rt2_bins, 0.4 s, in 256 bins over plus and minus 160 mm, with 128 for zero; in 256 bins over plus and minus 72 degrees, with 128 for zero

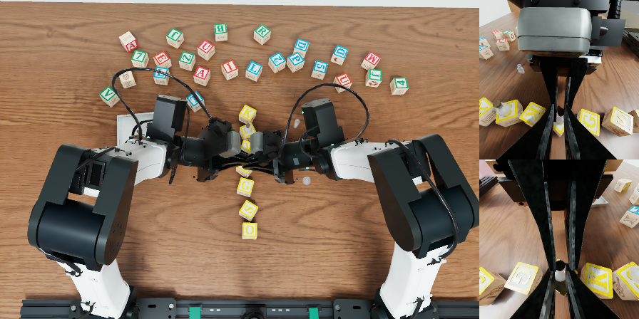R 310 11 45, -2 90 -43, 100 2 -1, 14. L 312 25 68, 3 -91 -42, -100 -5 3, 15. Camera 20 42 877, 34 -1 -94, 0 -100 2

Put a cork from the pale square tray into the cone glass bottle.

0 128 128 128 128 128 128 226 128 128 129 128 128 128 213
